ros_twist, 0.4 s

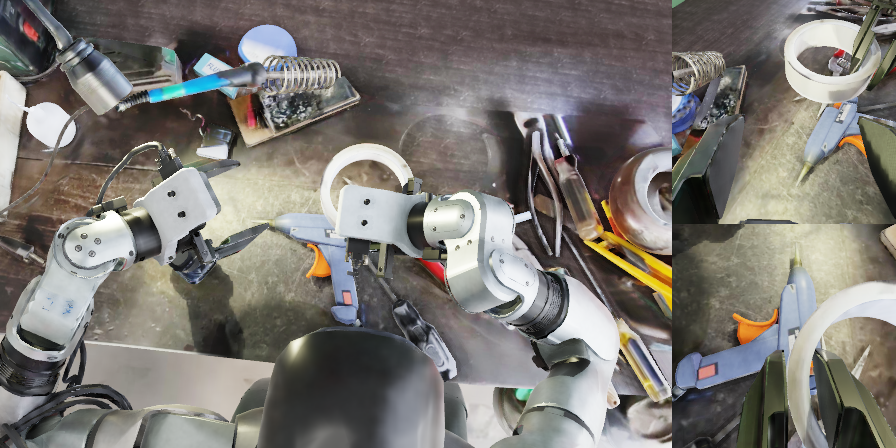R 234 25 82, -1 64 -77, 100 0 -1, 14. L 241 141 146, 50 -72 -48, -83 -55 -5, 65. Camera 104 27 885, 16 2 -99, 14 -99 0

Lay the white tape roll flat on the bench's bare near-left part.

right_twist: {linear: {x: -0.004, y: 0.002, z: -0.001}, angular: {x: 0.00, y: 0.01, z: 0.00}}
right_gripper: {position: 0.000}
left_twist: {linear: {x: 0.108, y: -0.131, z: -0.019}, angular: {x: 0.29, y: 0.16, z: -0.25}}
left_gripper: {position: 0.047}
